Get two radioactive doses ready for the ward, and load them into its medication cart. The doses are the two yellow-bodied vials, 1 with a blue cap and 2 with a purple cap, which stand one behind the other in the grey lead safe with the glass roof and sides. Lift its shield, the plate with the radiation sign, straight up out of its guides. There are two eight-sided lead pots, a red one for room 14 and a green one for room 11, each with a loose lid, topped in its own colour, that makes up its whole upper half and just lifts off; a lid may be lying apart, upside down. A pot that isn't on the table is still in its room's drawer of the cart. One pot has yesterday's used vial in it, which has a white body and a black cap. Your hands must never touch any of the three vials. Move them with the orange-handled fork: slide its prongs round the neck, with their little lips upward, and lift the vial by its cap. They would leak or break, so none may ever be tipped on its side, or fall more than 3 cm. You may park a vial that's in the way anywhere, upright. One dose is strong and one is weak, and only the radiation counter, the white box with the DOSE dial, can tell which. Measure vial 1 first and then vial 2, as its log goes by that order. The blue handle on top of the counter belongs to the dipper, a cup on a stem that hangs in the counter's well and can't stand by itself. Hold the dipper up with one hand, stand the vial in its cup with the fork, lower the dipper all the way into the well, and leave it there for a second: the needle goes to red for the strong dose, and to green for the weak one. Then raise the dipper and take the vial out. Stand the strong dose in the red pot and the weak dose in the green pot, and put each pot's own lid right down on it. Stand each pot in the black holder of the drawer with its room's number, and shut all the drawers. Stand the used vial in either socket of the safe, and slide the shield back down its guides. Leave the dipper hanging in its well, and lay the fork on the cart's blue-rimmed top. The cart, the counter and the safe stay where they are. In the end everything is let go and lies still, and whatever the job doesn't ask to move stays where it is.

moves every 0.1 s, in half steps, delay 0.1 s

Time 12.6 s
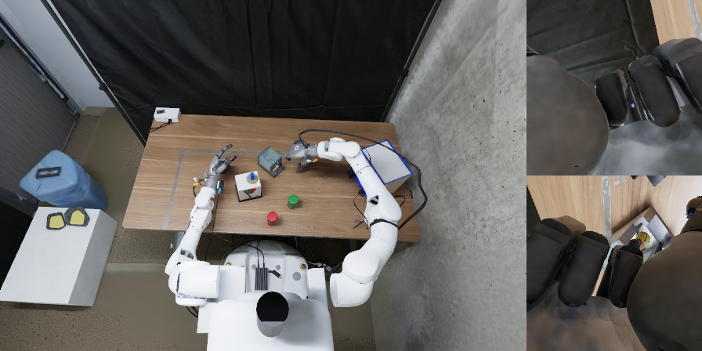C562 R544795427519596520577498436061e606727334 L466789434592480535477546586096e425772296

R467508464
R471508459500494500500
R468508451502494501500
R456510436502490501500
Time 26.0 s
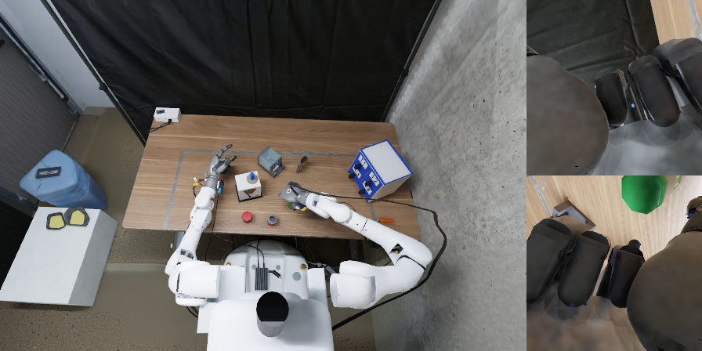C562 R535803377525595519561500420062e628737298 L466789434592480535477546586096e425772296

R518500503500506500500
R518500503
R516500502500504500500
R514500501e501508487
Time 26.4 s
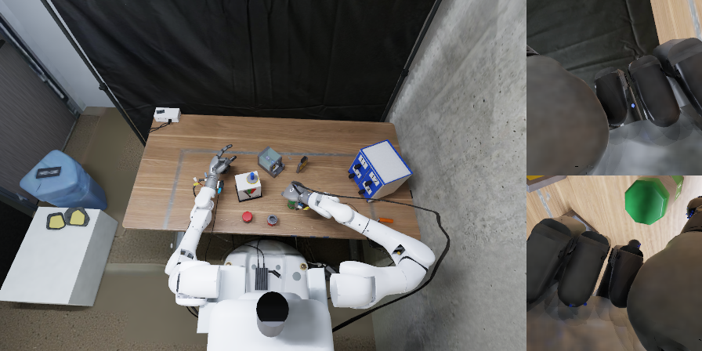C562 R538803378525595518558500419062e629736297 L466789434592480535477546586096e425772296

R508500501e498510489
R503502499
hold
hold
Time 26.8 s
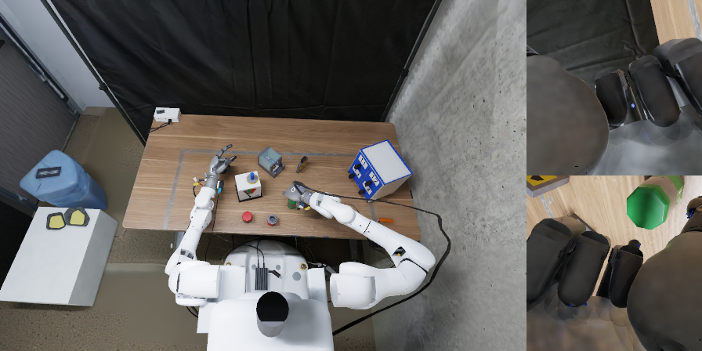C562 R539803378525595517557500418062e629737296 L466789434592480535477546586096e425772296

hold
R504512517
R506522528
R507524533
R503518525
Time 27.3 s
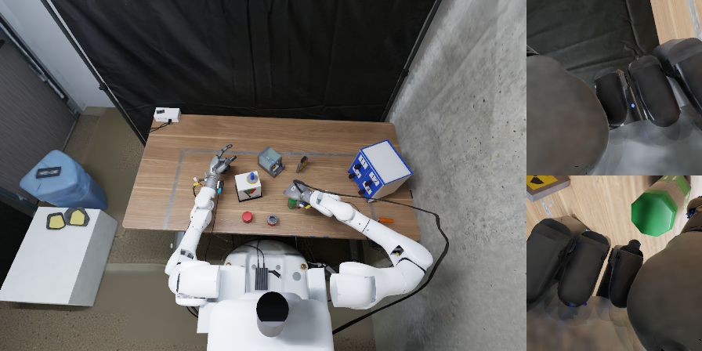C562 R540806381526595517557499418062e628738297 L466789434592480535477546586096e425772296

R501518513
R499518504
R498518499
R499518497
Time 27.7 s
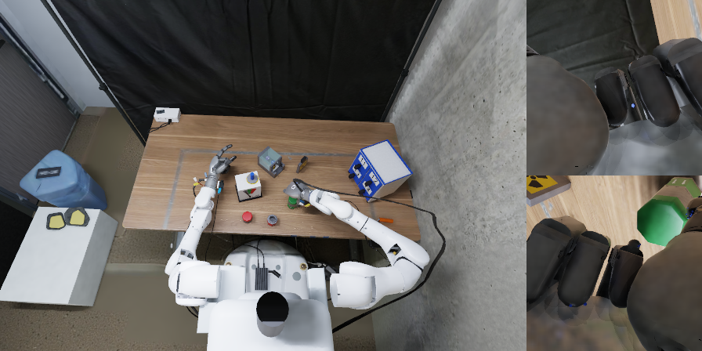C562 R541809384526595518557500418062e627740298 L466789434592480535477546586096e425772296

R499518497
R499518497
R498516499
R500510500
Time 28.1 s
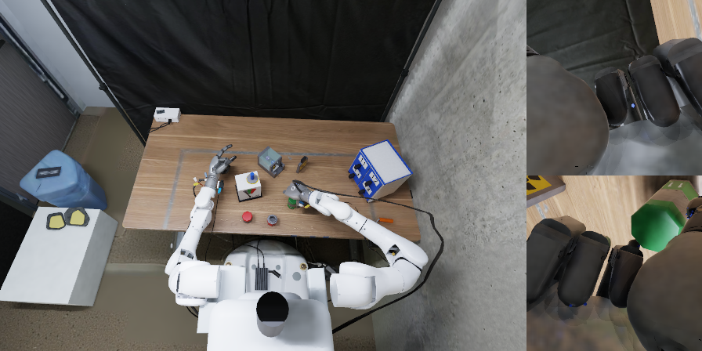C562 R541812384526595518557500418062e626741298 L466789434592480535477546586096e425772296

R499504497
hold
hold
R500500500500500500460
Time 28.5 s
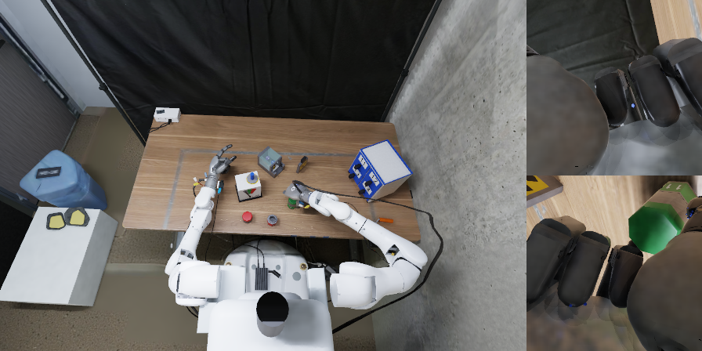C562 R541813384526595517557499418062e626742298 L466789434592480535477546586096e425772296

R500500500500500500460
R500500500500500500460
R500500500500500500460
R500500500500500500460
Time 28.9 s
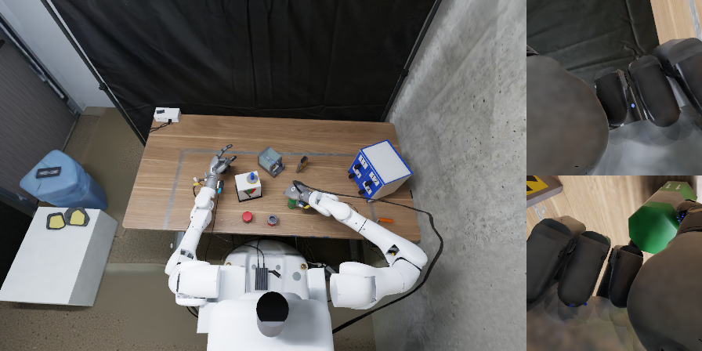C562 R541813384526595517557499418046e626742298 L466789434592480535477546586096e425772296

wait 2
R500494500
R500488500
R499472502
R501458503
R500444504
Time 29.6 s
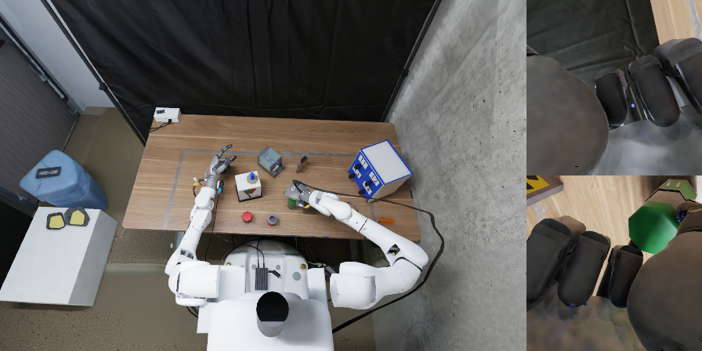C562 R541811383526595516557499418046e627741298 L466789434592480535477546586096e425772296

R502440507
R502460507
R502480507
R501496503
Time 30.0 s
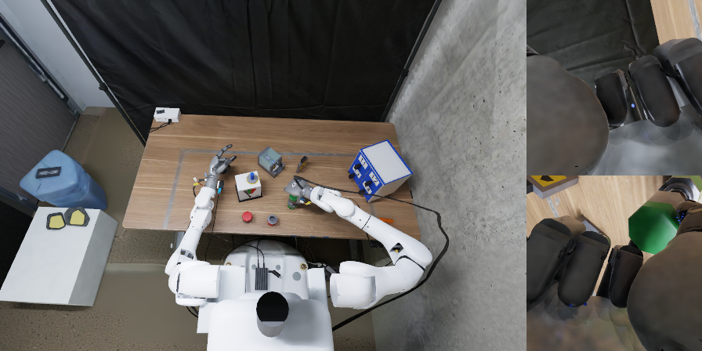C562 R540802384526595517557499418046e628738299 L466789434592480535477546586096e425772296

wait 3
R479488520
R458478537
R444470545
R441486546502500501490
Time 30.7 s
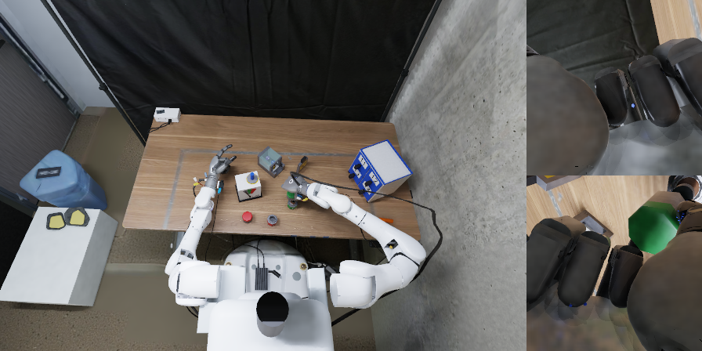C562 R536800388526595516557498418046e624741303 L466789434592480535477546586096e425772296

R441506548
R443516542
R450532534
R458548531500502500490
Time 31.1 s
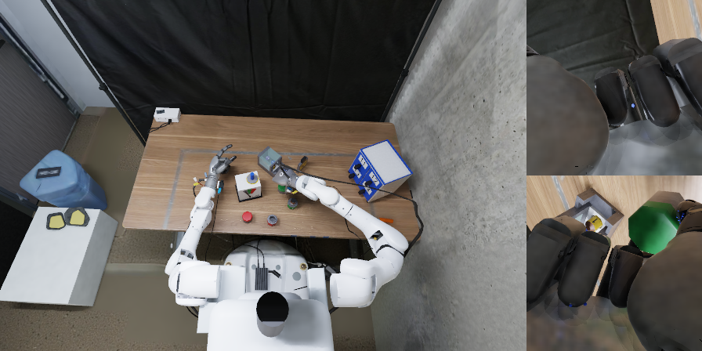C562 R526801396527595517556499417046e614747312 L466789434592480535477546586096e425772296

R463556524
R467554519
R475546516
R480540512
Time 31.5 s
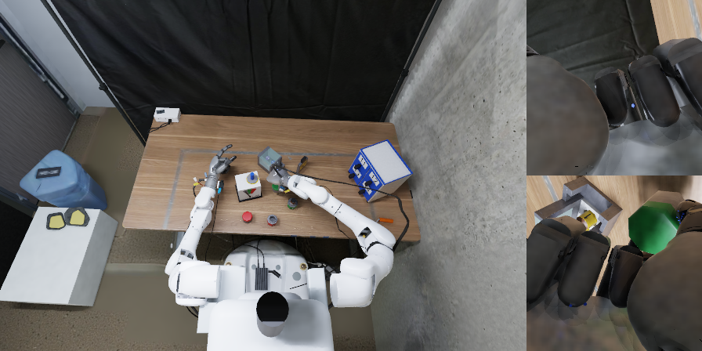C562 R520811401527595517555499417046e607751316 L466789434592480535477546586096e425772296

R484532509
R487526506
R492516503
R496514500
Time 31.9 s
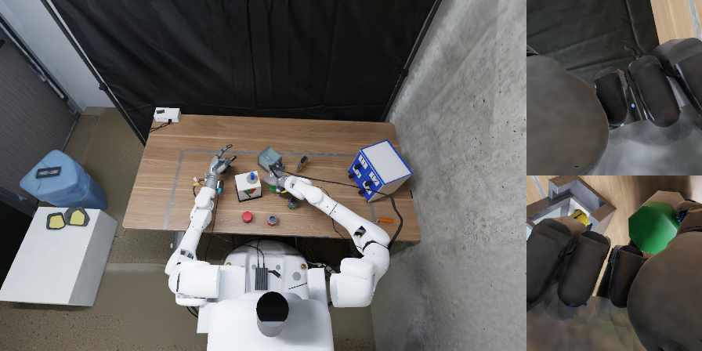C562 R517817403527595517555499417046e604753317 L466789434592480535477546586096e425772296

R497514501
R498518499
R499518497
R497520497
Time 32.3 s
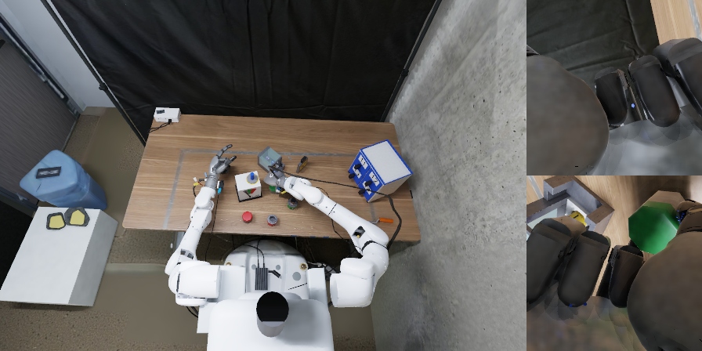C562 R517819404527595517555499417046e603754317 L466789434592480535477546586096e425772296

R497518497
R499512497
R499506497
R499504497
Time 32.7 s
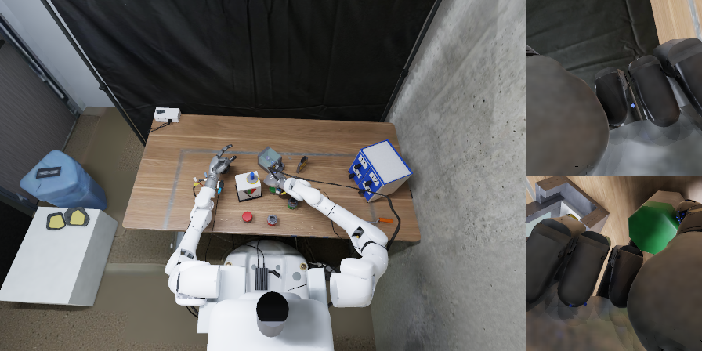C562 R517821403527595517556499417046e602754317 L466789434592480535477546586096e425772296

R498502499
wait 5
R498500499500500500522
R500500500500500500522
R501500498500500500519
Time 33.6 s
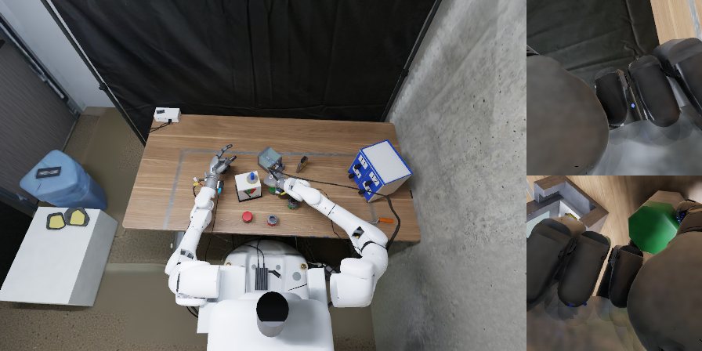C562 R517822403527595517556499417046e602755317 L466789434592480535477546586096e425772296

hold
hold
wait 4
R503466499
R505432498
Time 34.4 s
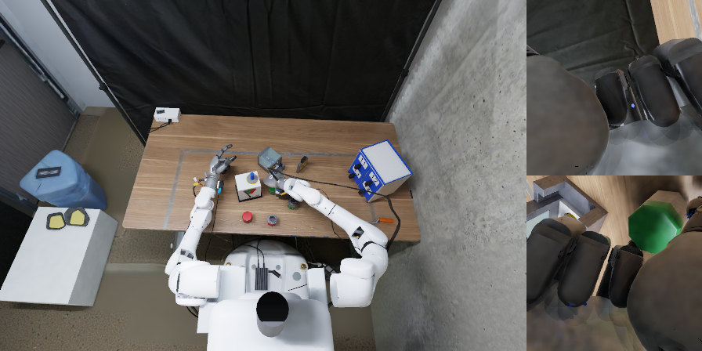C562 R517821403527595516556499417061e603754316 L466789434592480535477546586096e425772296

R537420489501506503500
R568428473502512505500
R582454466500512504500
R572470464499510504500
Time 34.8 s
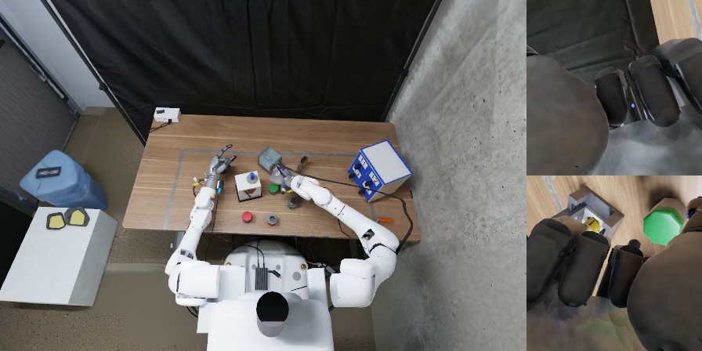C562 R525807399525596515552500414061e611750313 L466789434592480535477546586096e425772296

R567474466499510504500
R545484477499506502500
R545484477499506502500
R552478471499508504500
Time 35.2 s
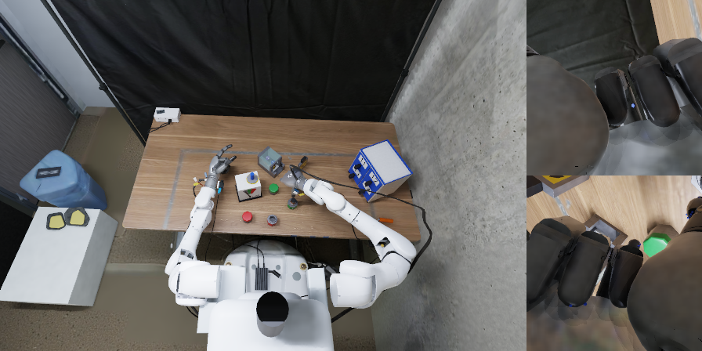C562 R536803394524596513547501412061e621745304 L466789434592480535477546586096e425772296

R567472470499510502500
R547484478500508500500
R547484480500506500500
R552480471499508504500
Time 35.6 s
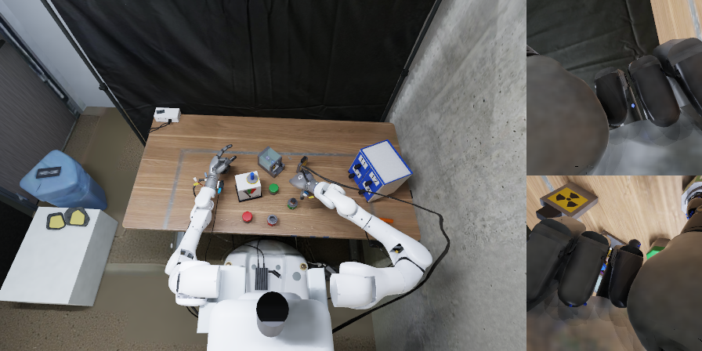C562 R546798389522597511541501409061e629737297 L466789434592480535477546586096e425772296

R569476471499510502500
R552488477500506500500e523460457
R554492478500506500500e519454456
R559492469496510505500
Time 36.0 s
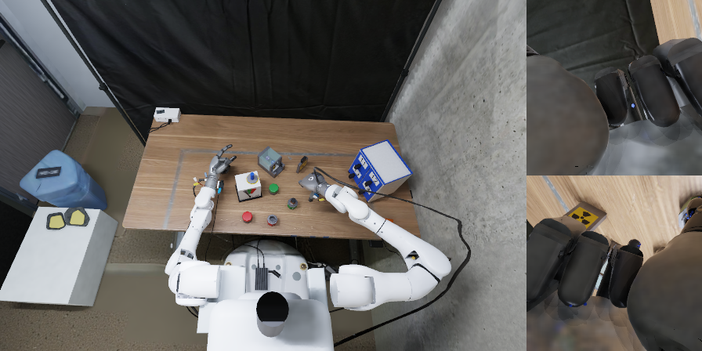C562 R556793385520597511537503407061e635726289 L466789434592480535477546586096e425772296

R573492466497510501500
R553502474497506497500
R557512464495508502500e498554424
R570510465494510504500e490592406
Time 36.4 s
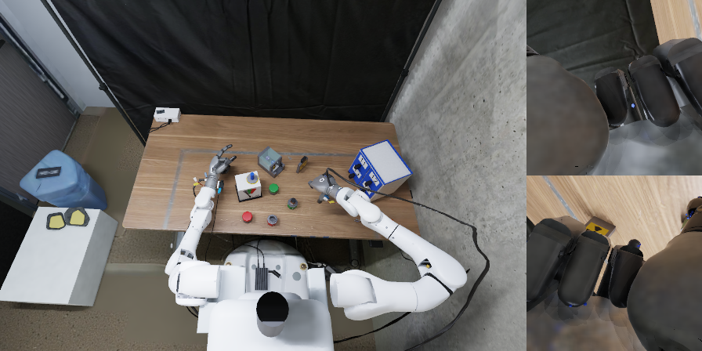C562 R566790381519598510533504406061e637719279 L466789434592480535477546586096e425772296

R578510466494516510500
R551502484499512508500
R555506485499510504500
R563508482499510504500e485536449
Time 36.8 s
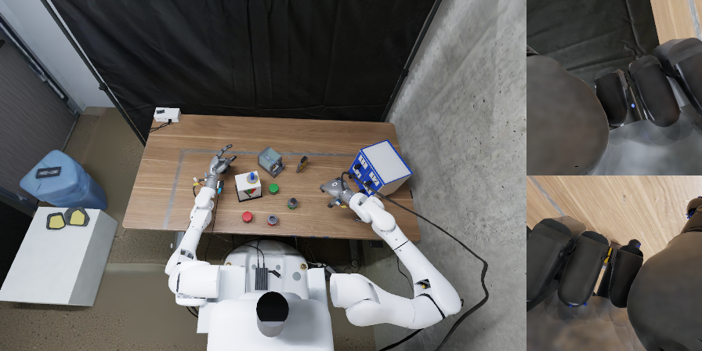C562 R578790376516598507526503404061e635731265 L466789434592480535477546586096e425772296

R580508482498514506500e481538445
R553506486498510506500
R556508490499510504500
R563512488498510506500
